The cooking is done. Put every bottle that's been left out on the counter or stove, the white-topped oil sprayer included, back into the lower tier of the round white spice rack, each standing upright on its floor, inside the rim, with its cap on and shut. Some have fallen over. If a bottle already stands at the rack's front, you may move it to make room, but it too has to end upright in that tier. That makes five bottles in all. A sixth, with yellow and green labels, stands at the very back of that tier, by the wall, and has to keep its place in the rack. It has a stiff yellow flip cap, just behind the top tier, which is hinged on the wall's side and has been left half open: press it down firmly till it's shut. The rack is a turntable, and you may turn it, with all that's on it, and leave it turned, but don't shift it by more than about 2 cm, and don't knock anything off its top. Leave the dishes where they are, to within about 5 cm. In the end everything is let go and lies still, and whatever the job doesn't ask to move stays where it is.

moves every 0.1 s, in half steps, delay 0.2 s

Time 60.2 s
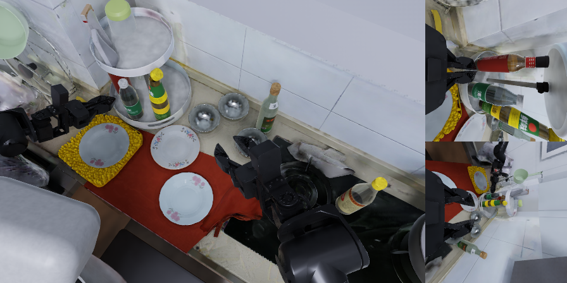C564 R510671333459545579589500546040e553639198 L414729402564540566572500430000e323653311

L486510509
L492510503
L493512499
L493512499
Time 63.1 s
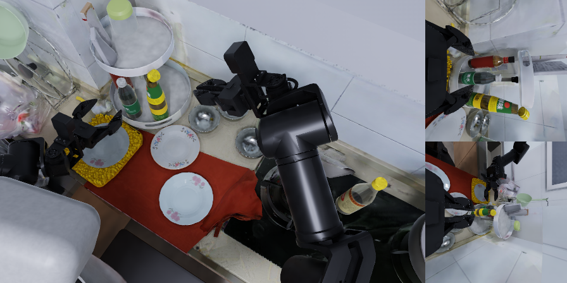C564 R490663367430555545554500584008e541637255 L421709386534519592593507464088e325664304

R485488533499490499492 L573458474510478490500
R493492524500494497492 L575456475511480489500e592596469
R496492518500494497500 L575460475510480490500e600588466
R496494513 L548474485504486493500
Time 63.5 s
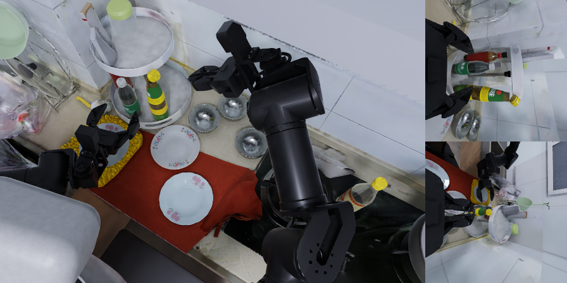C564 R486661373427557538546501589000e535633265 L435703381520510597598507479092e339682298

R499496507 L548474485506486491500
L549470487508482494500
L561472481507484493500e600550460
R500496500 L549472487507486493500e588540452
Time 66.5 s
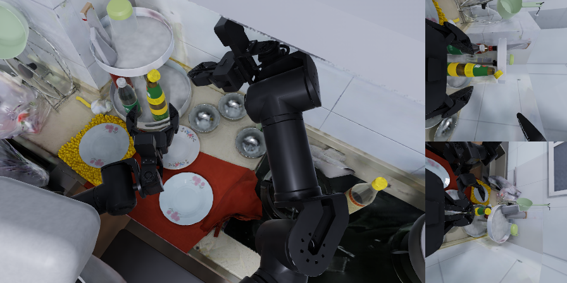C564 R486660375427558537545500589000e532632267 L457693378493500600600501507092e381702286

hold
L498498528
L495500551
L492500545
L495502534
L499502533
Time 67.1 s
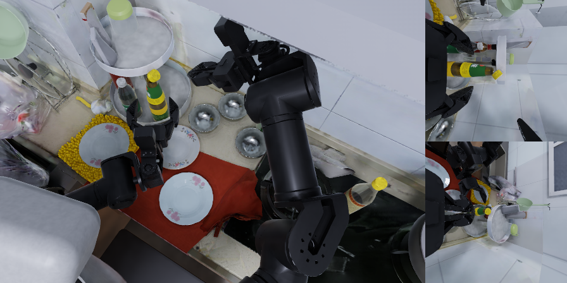C564 R486660375427558537545500589000e532632267 L456693385493499600600500507092e382701289

L496502533
L496502527
L499502521e495494523
L499502513e493494521
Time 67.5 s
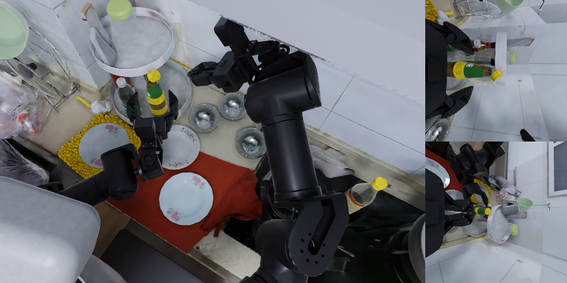C564 R486660375427558537545500589000e532632267 L456693390493499600600500507092e382700291

L501500504500502500460
L504504499500502500460
L503502497500502500460
L503504497499500501460
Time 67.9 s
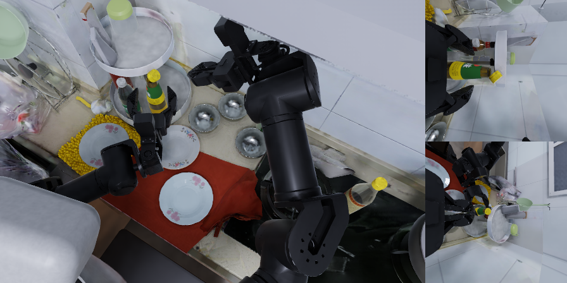C564 R486660375427558537545500589000e532632267 L456693393493499600600500507072e382699294

L503504497499500501460
L503504497500500500460
L503502500500502500460
L503502500500502500460
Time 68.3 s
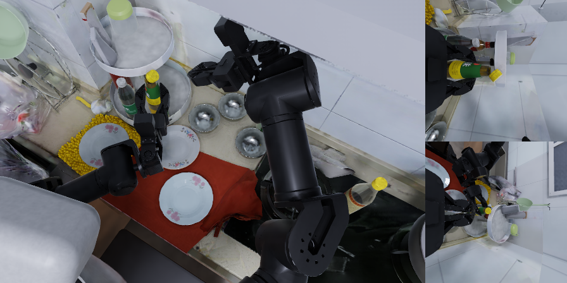C564 R486660375427558537545500589000e532632267 L456693393493499600600500507042e382699294

L501504499499502501460
L506502494503500503490
L508502489504500504490
L510504490
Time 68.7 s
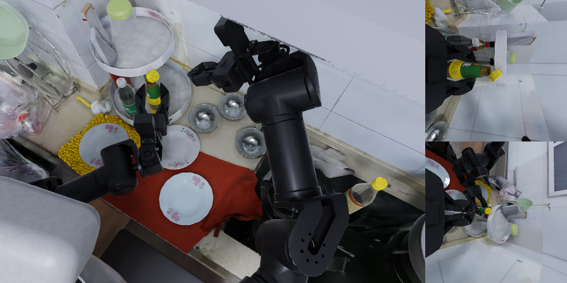C564 R486660375427558537545500589000e532632267 L456693392493499600600500507042e382699294

L510504490504500504490
L513504487506500506490
L511504489504502504490
L507506493
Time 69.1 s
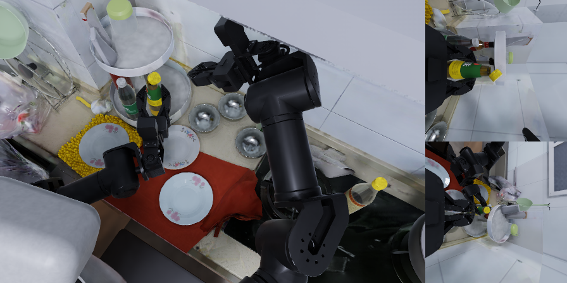C564 R486660375427558537545500589000e532632267 L457692391493495600600503508042e382700294

L504506496
L506506497
L506506497
L506506497
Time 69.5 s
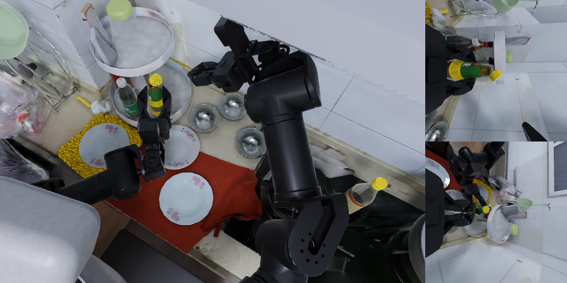C564 R486660375427558537545500589000e532632267 L458692390493493600600503507042e382700294

L506506497
L506506497
L503506497
L503506497
L503504497
L503504497
L501506499
L501506499
L501504499
L501504499
L501504499
R473510510 L501506499
R448520519 L501506499
R438524518 L501504499
R439528516 L501504499
R437530519 L501504499
R441528518 L501504499
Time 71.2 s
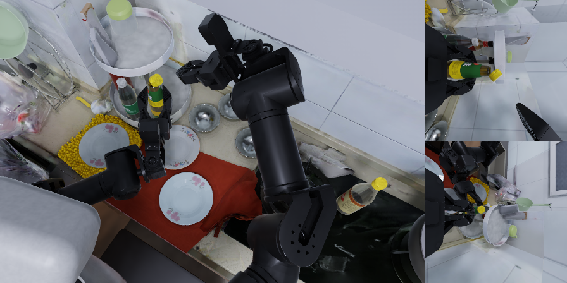C564 R477663379427557537545499589000e528633270 L458692390493493600600503507042e382699294

R446534515 L501504499
R452538512 L501504499
R466532506 L501504499
R483520503 L501504499
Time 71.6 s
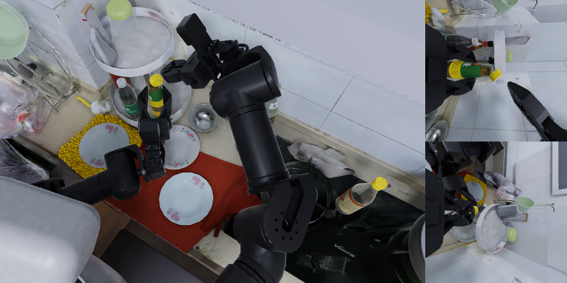C564 R465668382427557537545499589000e523635274 L458692390493493600600504507042e382699294

R493516502 L501504499
R491518497 L503504497
R490520493 L504504499
R486522492 L508504497
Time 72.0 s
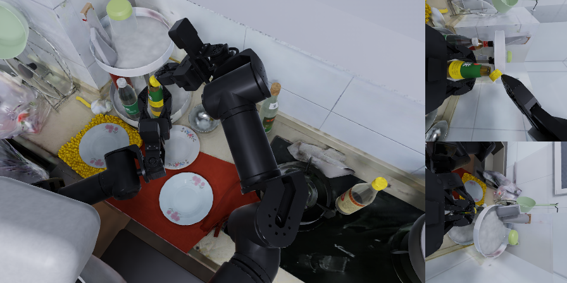C564 R462671383427557537545500589000e521637275 L458692390493493600600503507042e382699294

R480522492 L511504497
R476524490 L513504496
R473526490 L513504496
R472530489 L513504496
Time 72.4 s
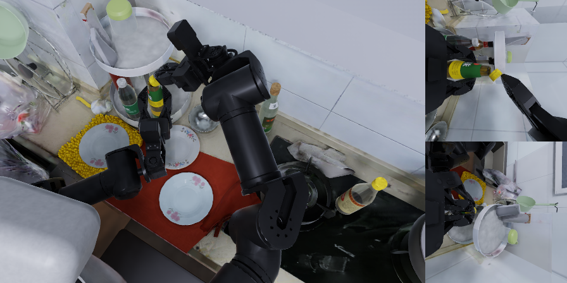C564 R461671384427557539546498589000e522638275 L458692390492493599600503508042e383699294

R473530490e494500503 L510504496
R476532490e497498503 L507504496
R483532492 L507504496
R490530493 L506504497
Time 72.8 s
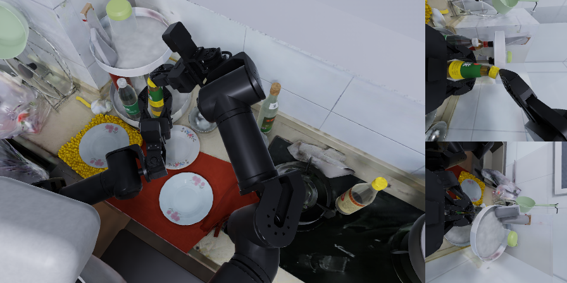C564 R458672383427556539546499589000e521638275 L458692390492493599600503508042e383699294

R491530494 L506504497
R491534494 L504504496
R493534493 L504504496
R496532493 L503504497
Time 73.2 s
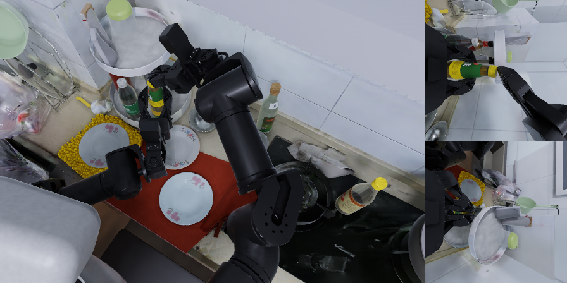C564 R456674383426556538545499589000e520638276 L458692390493493599600503508042e383699294

R497534494 L504504499
R498532493 L504504499
R501532493 L504504496
R501532493 L504504496
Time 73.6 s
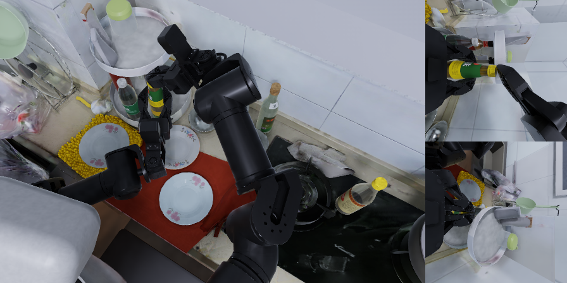C564 R455674383426555538545498589000e520638276 L458692390493493600600503508042e383699294

R501532493 L504504499
R501532493 L504504499
R501532493 L504504496
R501532493 L504504496
R501532493 L504504499
R501532493 L504504499
R501532493 L503504497
R501532493 L503504497
R501532493 L506504497
R501532493 L504504499
R506502491 L501504499
R511472491 L499504501496500499490
R510470496 L499504501
R524460493 L496504504
R542460480 L493504504497500497490
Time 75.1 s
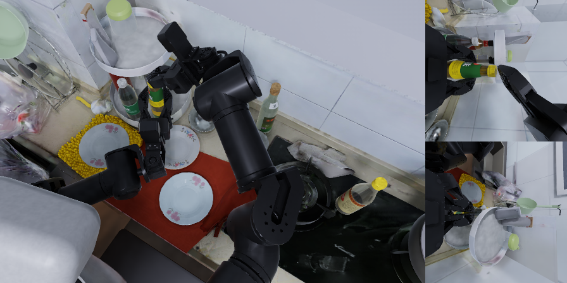C564 R456672382427557537545500589000e521636275 L458692390493494600600503507042e383699294

R535468487 L493504504
R537488483 L492504506
R546504472 L490504507496500499490
R551506477 L492504506496498499529
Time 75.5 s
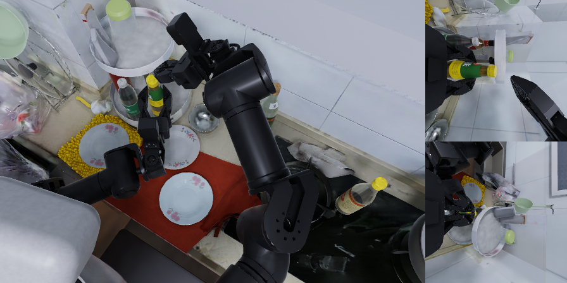C564 R463665380427557537545500589000e525633273 L458692391494496600600502506042e382700294

R532506481 L493502502499498501529
R511504489 L494502497500498500527
R504504496 L493492499503498500513
L497490477
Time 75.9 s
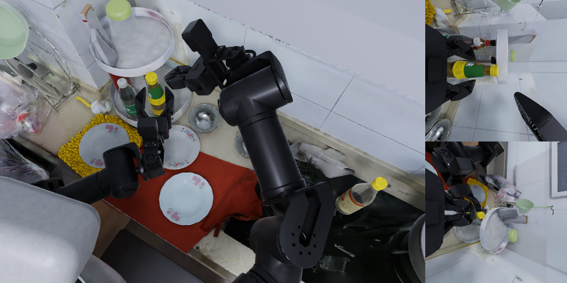C564 R471665376427558537545500589000e530633269 L458694391494499600600502506062e382700293

L498488462
L499492458
L498490476
L498490482
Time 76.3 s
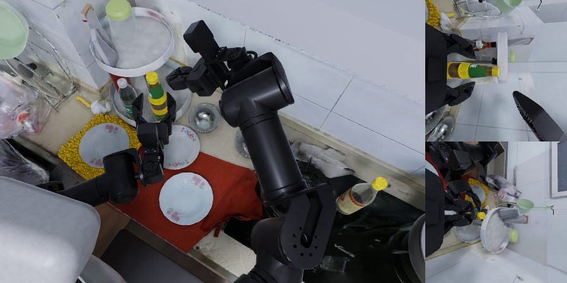C564 R471665375427558537545500589000e531634268 L458694385494499600600503506070e381700292

L496488482
L497490480
L498490484
L497490489
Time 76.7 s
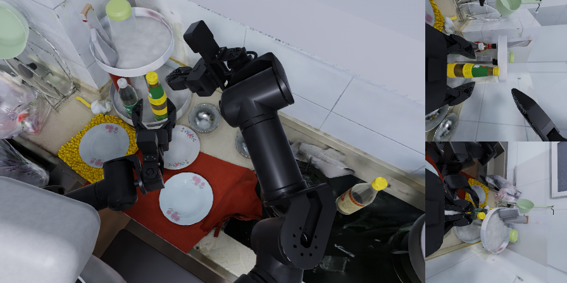C564 R471666375427558537545500589000e531634268 L458694381494499600600503506070e381701289

L496490490
L496490490e503504483
L497490492e504504482
L494492494
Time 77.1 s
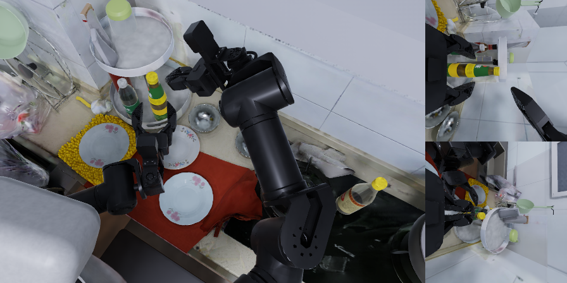C564 R471666375427558537545500589000e531634268 L459694377494498600600503506070e381701287

L493488499
L493488502
L493488502
L493490504
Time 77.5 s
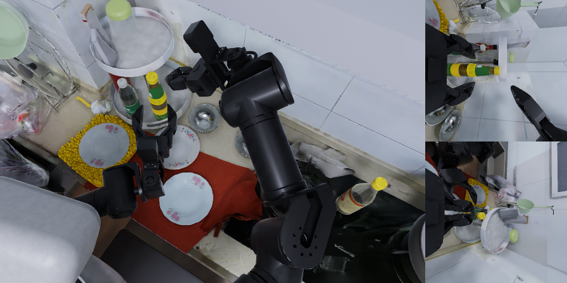C564 R471666375427558537545500589000e531634268 L459694376494499600600503506070e381702285

L493490504
L493490504
L493490504
L493490504
L493490504
L494492503
L497494503
L499496501
L499496501
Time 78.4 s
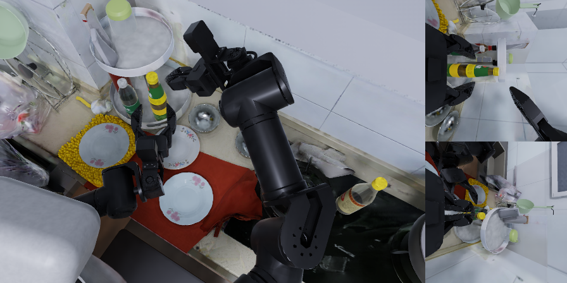C564 R471666375427558537545500589000e531634268 L458693376493498600600502507070e381702285

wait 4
R524508487501510501514 L520522505492500500460
R549516472501518501508 L538546509486502500460
R566524464501522501507 L551558511482502502460
R539514474503514500500 L533538507487500502475
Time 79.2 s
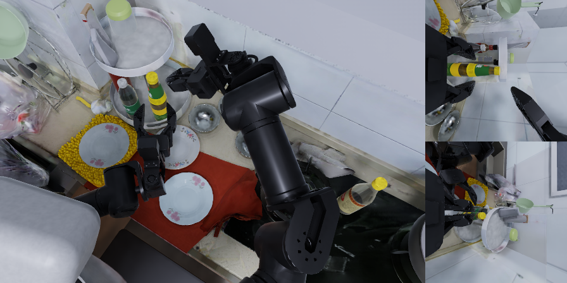C564 R475667373429557542551500586007e534636264 L461697377494502600600502506045e384702285

R538516473501514499506 L528530514487500499474
R550518468501520501506 L529540525483498497481
R567524462501524501505 L532544531480496497489e543488528
R541516475500514500500e518528459 L520526520487498499500e522490529
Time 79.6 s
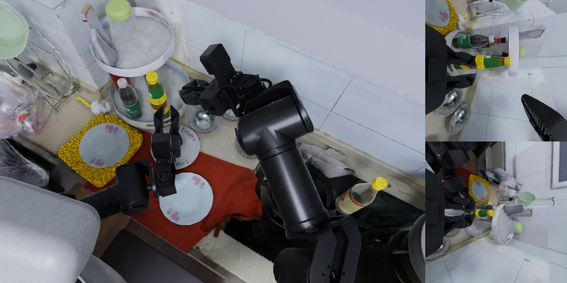C564 R484670367435556552561498579011e542640254 L468706380493513599600503506008e391701286

R536514474500514500508e514528460 L519516521490498499496
R548516471503520500508 L522528524486498497500
R566524461503524500506 L523532531483498497500
R539516474501514501500 L513520521490498499500e515488531
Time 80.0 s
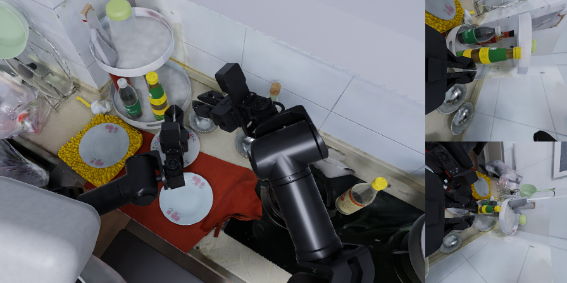C564 R494673362442555560571498570018e547645243 L472711385492524597600502508000e397699291

R539516474500514500508 L512518522489498497500e515486537
R551518471503520500507 L517524528487498499500
R567524462503524500506 L520528534484496496500
R539518474500514500500 L514518520489498497500
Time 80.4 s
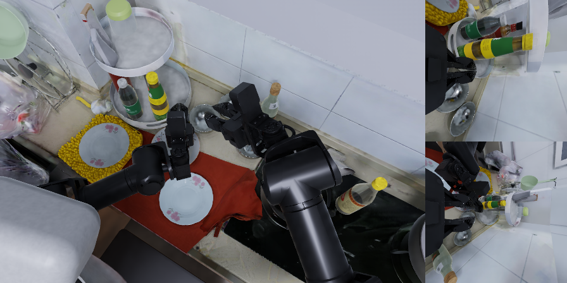C564 R502676357448554567578497563023e550648233 L474716389491532594600501509000e401697295

R538516475500514500508e502516460 L506520517493498499500e506486531
R550516468501518501507e502518446 L504530518493498499500e503484534
R566526461501524501505 L502532527493498502500
R541516475500516500500 L504522515
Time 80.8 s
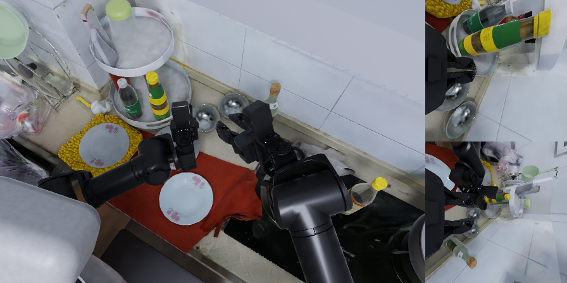C564 R511679351457553573585496553030e551650223 L477720393490539591599499512000e405694299

R538518473500514500508 L497520509
R552518470503520500508 L493528507e487496516
R567528459500524500506 L487536507e485496519
R538518473500514500500 L492520506
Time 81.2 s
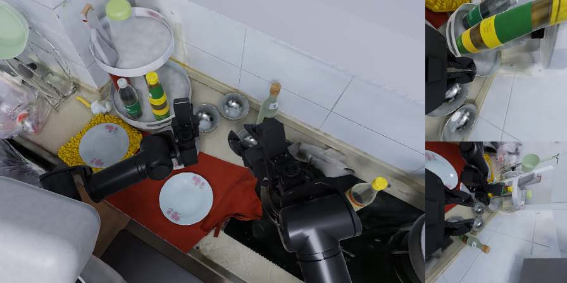C564 R521682346467551579591496541036e552651212 L477725396489542590599499512000e406692302

R539518474500514500508 L500514500
R550518468501518501507 L504514499
R567526459500524500506 L503520497
R539520474499514499500e494496466 L503518494e496494513
